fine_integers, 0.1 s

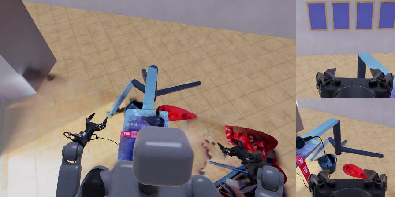R 292 -443 183, 75 32 -58, 39 -92 -2, 89. L 417 326 199, 94 -27 -23, -27 -96 1, 89. Camera -108 -5 1193, 56 3 -83, 5 -100 0
29215,-44260,18283,-25847,-5093,-13214,8940,41713,32587,19887,23155,-3140,18254,8940

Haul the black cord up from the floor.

29727,-44427,18112,-25847,-5093,-13214,8940,41713,32587,19887,23155,-3140,18254,8940
